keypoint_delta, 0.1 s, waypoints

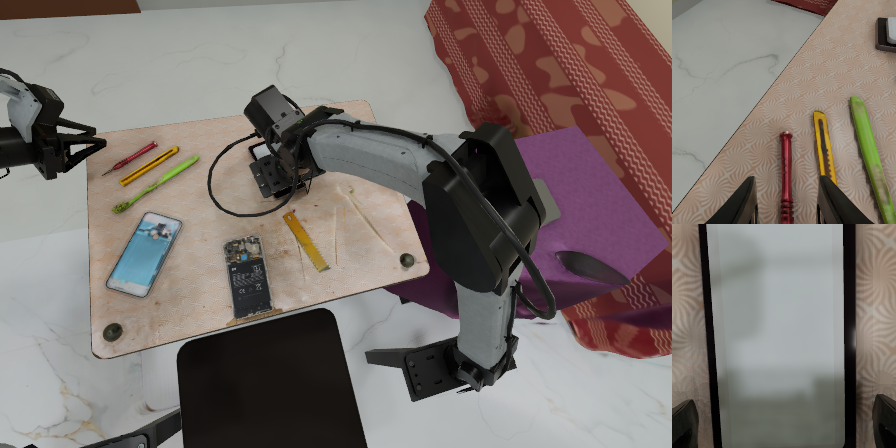R -34 587 338, -18 94 30, 87 1 49, 83. L -367 516 349, 61 51 60, 71 -1 -70, 30. Camera 614, 12 92 37, 99 -12 0

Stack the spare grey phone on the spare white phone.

R507475505527514475518508472 L500500500503500497497500503
